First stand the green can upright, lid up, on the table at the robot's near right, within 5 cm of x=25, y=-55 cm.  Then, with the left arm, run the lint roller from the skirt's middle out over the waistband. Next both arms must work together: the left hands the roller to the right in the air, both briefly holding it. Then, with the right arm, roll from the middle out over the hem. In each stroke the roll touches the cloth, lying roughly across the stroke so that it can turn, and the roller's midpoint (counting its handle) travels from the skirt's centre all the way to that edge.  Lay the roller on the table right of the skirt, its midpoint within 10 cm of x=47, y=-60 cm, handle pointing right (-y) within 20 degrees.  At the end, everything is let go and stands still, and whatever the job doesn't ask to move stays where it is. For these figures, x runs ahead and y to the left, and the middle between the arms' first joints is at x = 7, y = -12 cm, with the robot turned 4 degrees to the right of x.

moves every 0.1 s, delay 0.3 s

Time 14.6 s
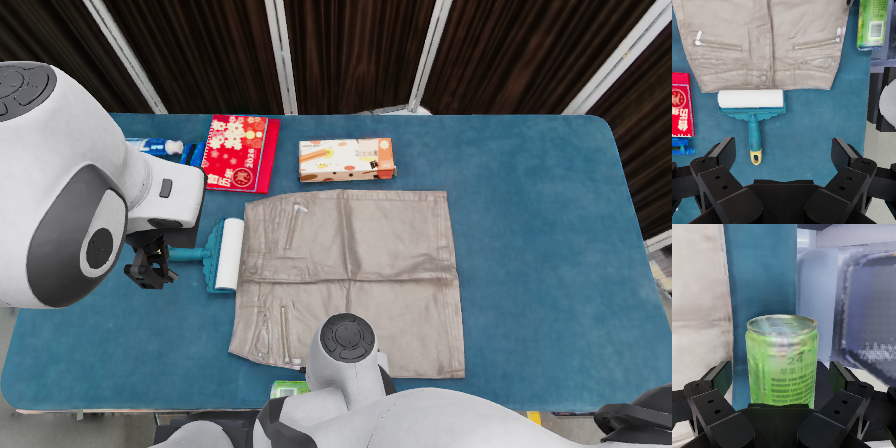C568 R495709242490597476499476403085e541549224 L442640295500600499496499400085e436554178

hold
hold
hold
hold
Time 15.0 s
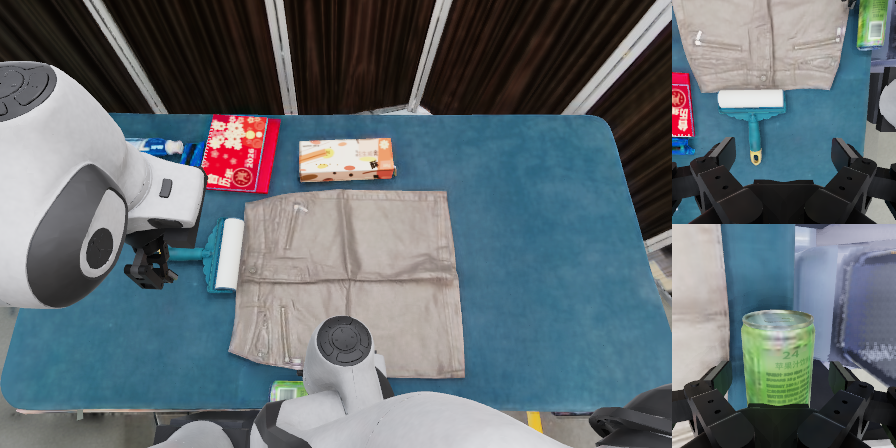C568 R494709242490597476499476403085e541549224 L442640295500600499496499400085e436554178

hold
hold
R500500499500499500460
R500500500500499500460
R500500500500499500460
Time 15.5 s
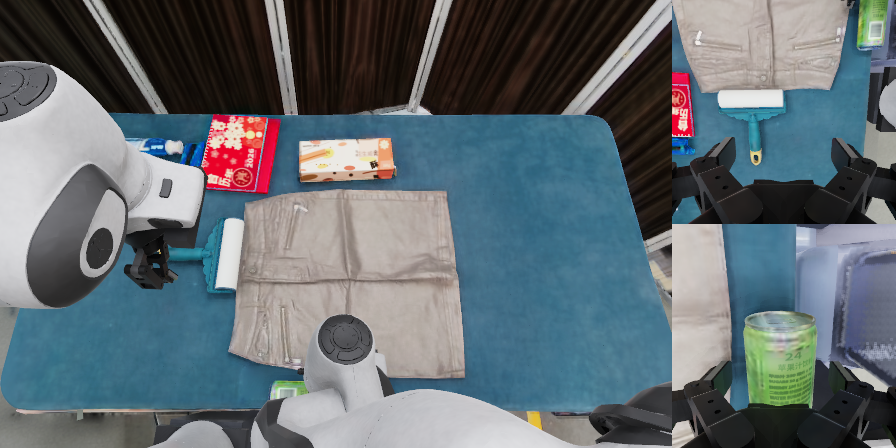C568 R494709242490597476499476403085e541549224 L442640295500600499496499400085e436554178

R500500500500500500460
R500500500500500500460
R500500500500500500460
R500500500500500500460
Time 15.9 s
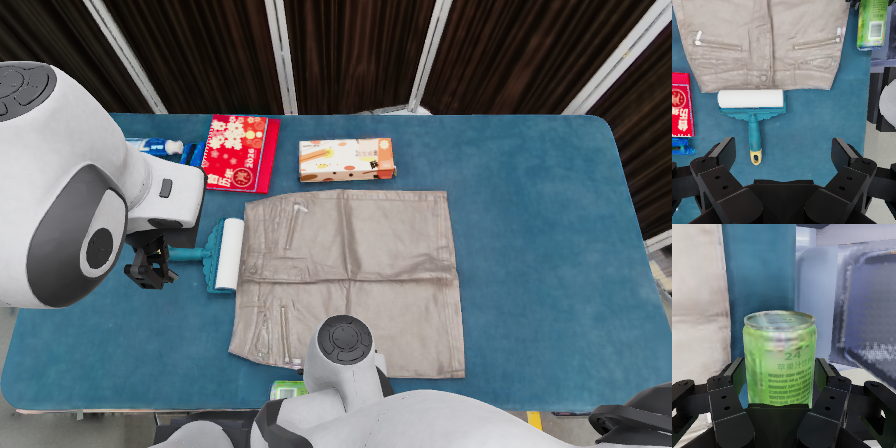C568 R494709242490597476499476403053e541549224 L442640295500600499496499400085e436554178

R500500500500500500460
hold
hold
hold
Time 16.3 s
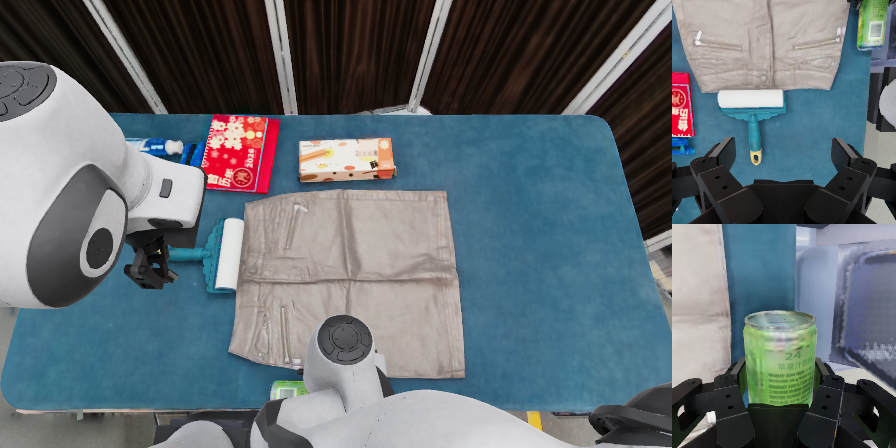C568 R494709242490597476499476403053e541549223 L442640295500600499496499400085e436554178

hold
R502488500500501498490
R504476501499503495490
R512463503499507489490
R520453507500511485490
R521456509501510487490
R530458514502511486490
R539462517501512484490
